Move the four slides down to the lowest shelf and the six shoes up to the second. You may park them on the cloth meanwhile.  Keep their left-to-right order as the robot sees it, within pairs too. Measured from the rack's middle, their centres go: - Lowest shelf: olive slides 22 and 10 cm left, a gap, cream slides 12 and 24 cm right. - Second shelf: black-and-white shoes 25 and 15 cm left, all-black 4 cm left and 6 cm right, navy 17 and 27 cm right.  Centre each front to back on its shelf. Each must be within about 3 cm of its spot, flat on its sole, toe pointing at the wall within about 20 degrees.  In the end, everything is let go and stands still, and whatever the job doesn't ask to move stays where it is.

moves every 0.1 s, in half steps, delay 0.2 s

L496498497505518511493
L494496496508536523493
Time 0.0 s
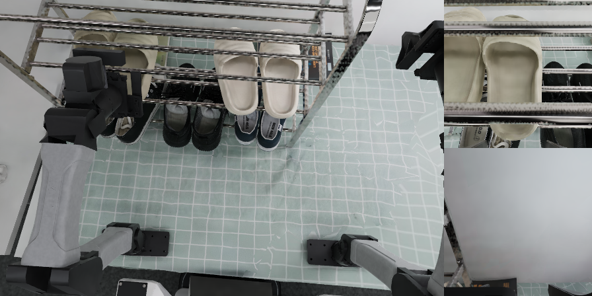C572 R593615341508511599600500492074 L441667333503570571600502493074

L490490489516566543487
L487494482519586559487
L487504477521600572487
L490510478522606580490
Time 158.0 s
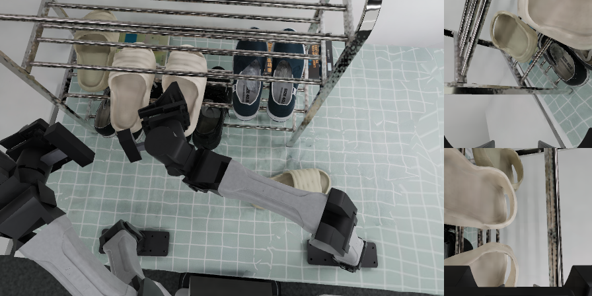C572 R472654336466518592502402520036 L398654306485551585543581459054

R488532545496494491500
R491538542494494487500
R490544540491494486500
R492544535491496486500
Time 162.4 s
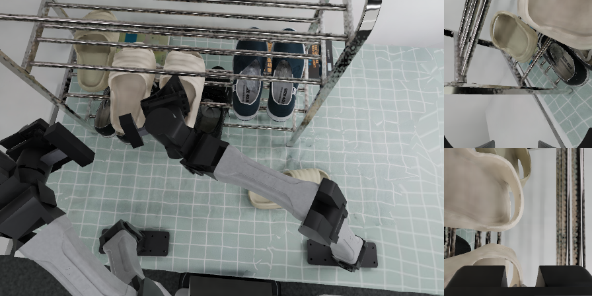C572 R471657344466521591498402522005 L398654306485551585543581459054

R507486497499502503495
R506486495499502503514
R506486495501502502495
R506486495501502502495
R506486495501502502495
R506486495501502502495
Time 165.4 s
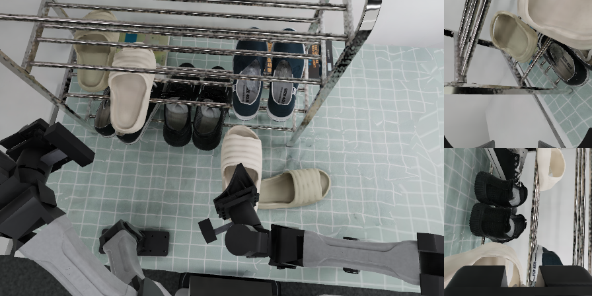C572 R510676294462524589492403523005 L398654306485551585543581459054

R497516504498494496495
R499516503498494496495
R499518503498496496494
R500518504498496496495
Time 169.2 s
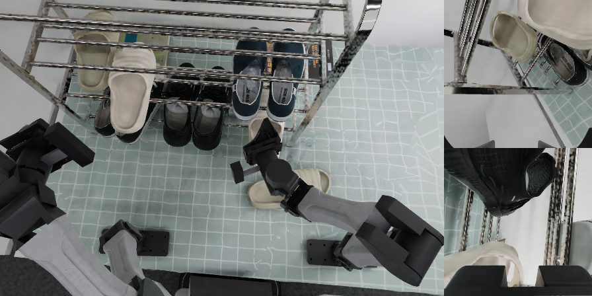C572 R530691332467516593488401513006 L398654306485551585543581459054

R487522544486494502495
R490534536479496503495
R490532527478498504496
R488528521478498504514
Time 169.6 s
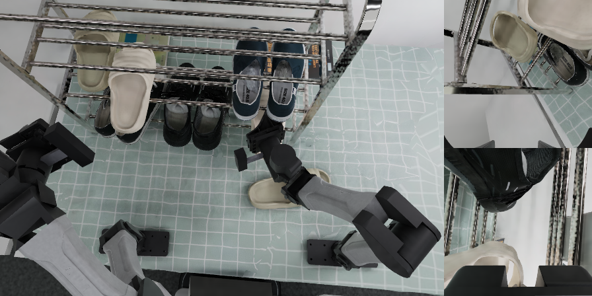C572 R532691340467517593490402514005 L398654306485551585543581459054

R487520515483498501496
R489512510489498501495
R492510506494498501495
R492506506496498500495
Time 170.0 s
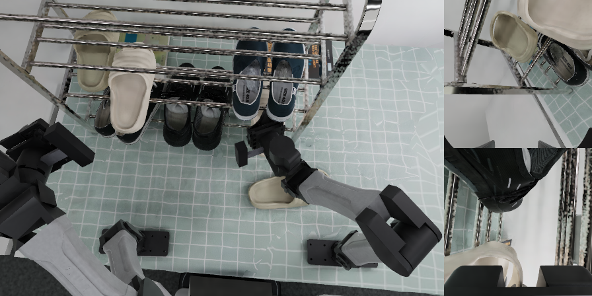C572 R532693342467523591491403522006 L398654306485551585543581459054

R492506506496500500495
R492506506496500500495
R492506506496500502514
R492506506496500500495
R492506506496500500495
R492506506496500500495
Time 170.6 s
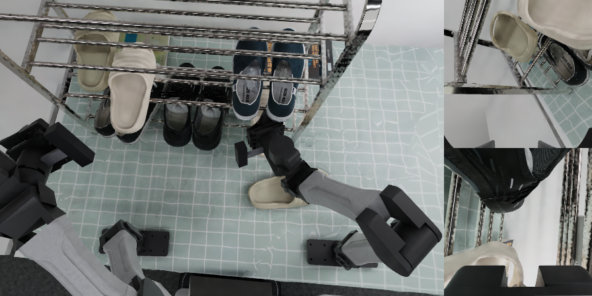C572 R532693342466524591491403522006 L398654306485551585543581459054

R492506506496500502495
R492506506496500502495
R494506505496500502495
R494506505496500502514
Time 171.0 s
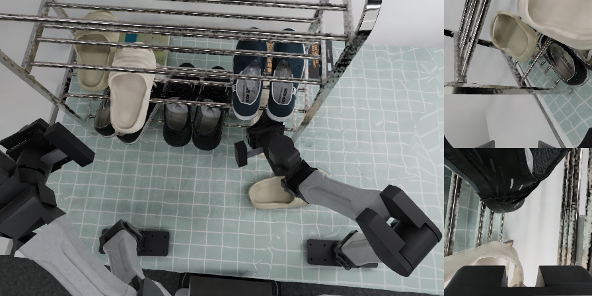C572 R532693342467524591491403523005 L398654306485551585543581459054

R494506505496500502495
R494506505498498501495
R493506503497498499495
R493506503498498501495
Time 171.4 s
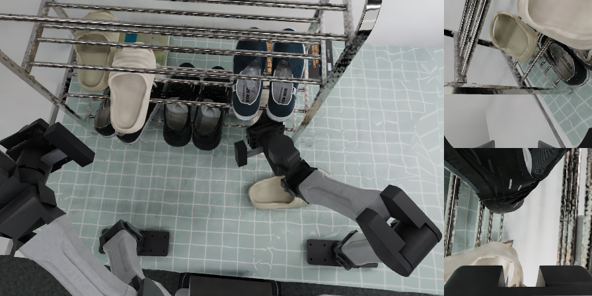C572 R532693342467524591491403523006 L398654306485551585543581459054

R494506505498498501495
R493506503498498501495
R493506503498498501514
R494506505498500501495
R494506505498500501495
R494506505498500501495
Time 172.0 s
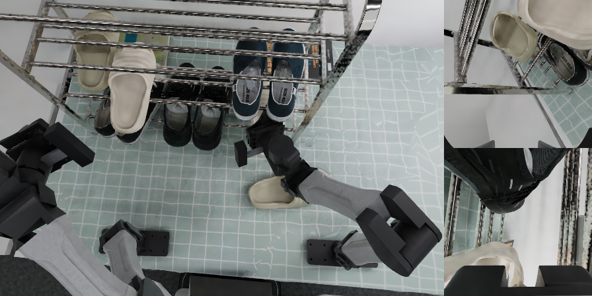C572 R532693342467525591491403523006 L398654306485551585543581459054

R494506505498498501495
R494506505498498501495
R494504505498498501495
R500506504497498499514
R506506504495498498513
R506506504495498498524
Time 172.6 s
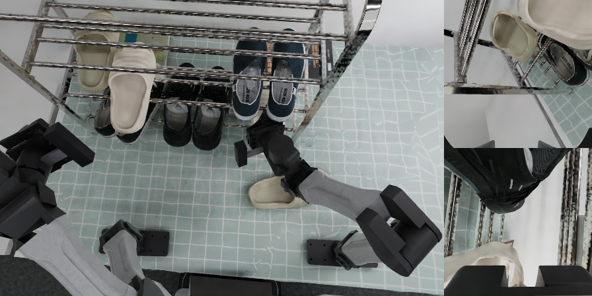C572 R532693342466525591491403523005 L398654306485551585543581459054

R503506501496498497509
R499502498497498499507
hold
hold
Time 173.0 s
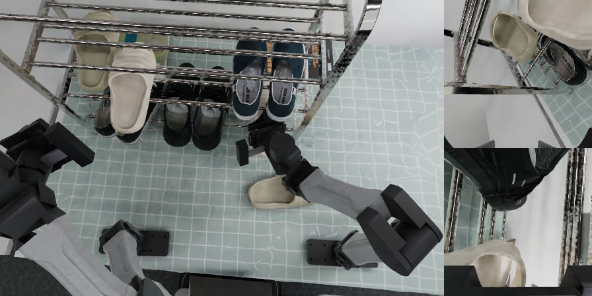C572 R533694343467526591491403524031 L398654306485551585543581459054

hold
R499508485496500497500
R502514472494504496500
R506516453494506496500
R514518436492510497500
R526532410485516492500
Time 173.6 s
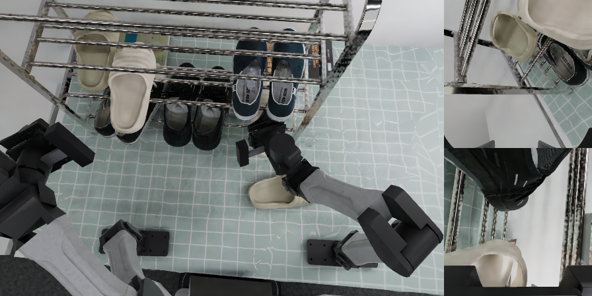C572 R533694342467527590490404525031 L398654306485551585543581459054

R536544394478522486500
R542550374474526482493
R547554361470530479493
R537540363473528484487
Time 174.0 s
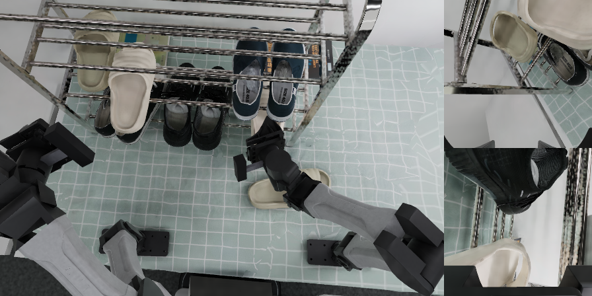C572 R532694329469531590491405530028 L398654306485551585543581459054

R528524372477528489488
R515536400481522492494
R501544427484518494500
R508562456488514494500
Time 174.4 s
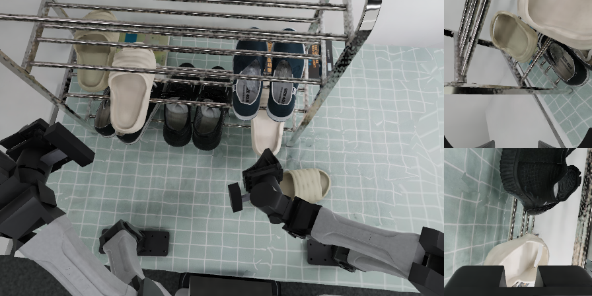C572 R530697308474543586489410542009 L398654306485551585543581459054

R513580476491510491500
R517570503494506487500
R518558520495500485500
R509534533498498492500
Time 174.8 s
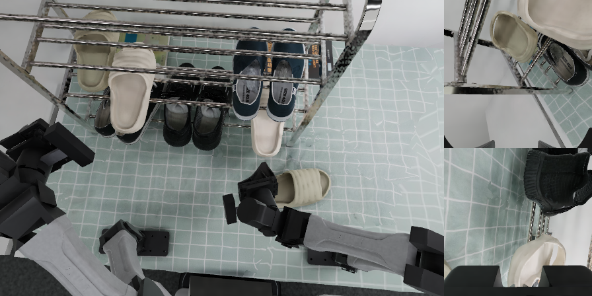C572 R529704301478550584489413549010 L398654306485551585543581459054

R500518547
R490508549504494498500
R480500551504494500500
R478496552504494503500
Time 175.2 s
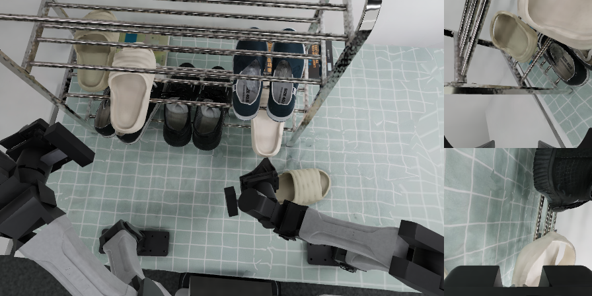C572 R531707306481552584488414550010 L398654306485551585543581459054

R479496554504494503500
R485500552503494501500
R488504545
R494508529501498497500
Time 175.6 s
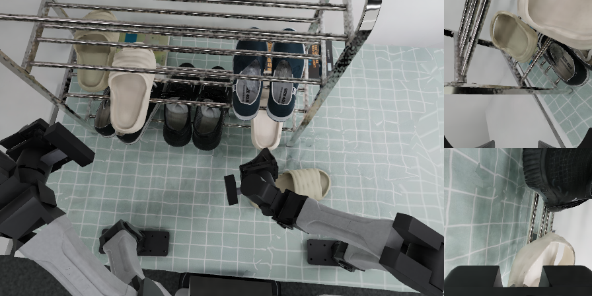C572 R531707314481551584488414550010 L398654306485551585543581459054

R502514514500500496500
R501514506
R500514504
R500514504
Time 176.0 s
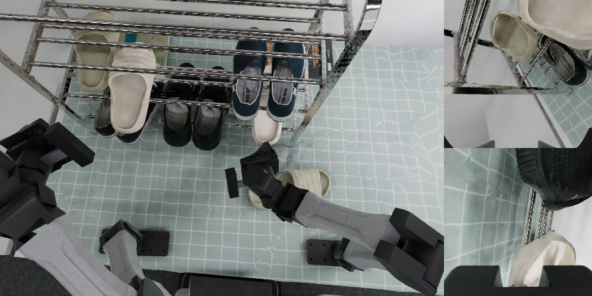C572 R532707318481551584488414550010 L398654306485551585543581459054

R500514504
R500514504
R503512501
R504510498
R504508498
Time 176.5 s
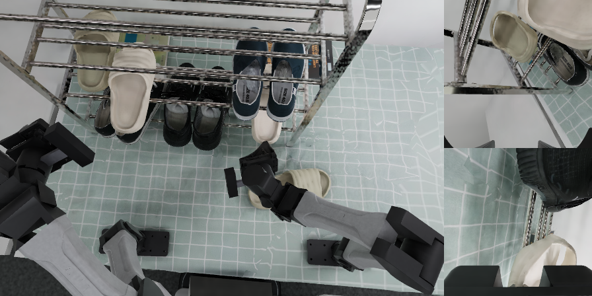C572 R531707318481551584488414549010 L398654306485551585543581459054

R504508498
R504508498
R504508498
R504508498
R504508498
R504508498
R505506497
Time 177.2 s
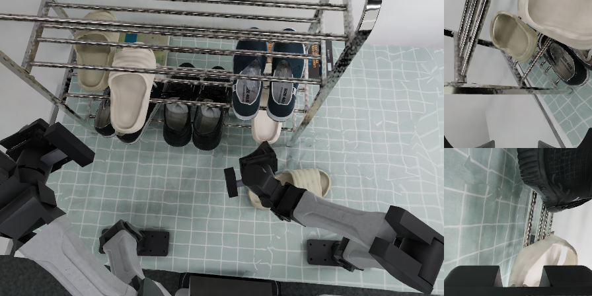C572 R531708318481551584487414549010 L398654306485551585543581459054

R504506498
R504506498
R504506498
R505506497
R504504498
R504504498
R505504497
R504504498
R504504498
R504504498
R504504498
R504504498
R513510485496504497538 L520516495495502498500
R521516470493506494538 L539532488489504496500
